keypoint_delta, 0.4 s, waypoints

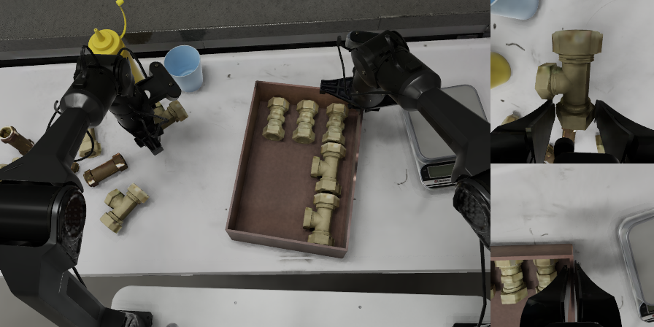R 138 770 404, 3 98 17, 98 0 -19, 4. L -273 762 369, -5 100 7, 54 8 -84, 47. Camera 845, -10 93 36, 99 11 0

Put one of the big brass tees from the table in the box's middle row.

R500500500504500499495500501 L656469434483495554517502465
